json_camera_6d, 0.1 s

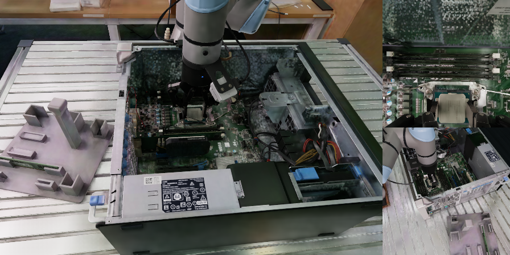R 8 -38 641, -7 64 77, 99 -5 12, 45. Camera 505, 7 -64 -77
{"arm": {"position": [0.008, -0.038, 0.641], "rotation": [-0.113, -0.770, 0.628, 0.991, -0.045, 0.122], "gripper": 0.045}}

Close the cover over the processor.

{"arm": {"position": [0.012, -0.044, 0.636], "rotation": [-0.113, -0.770, 0.628, 0.991, -0.046, 0.122], "gripper": 0.044}}
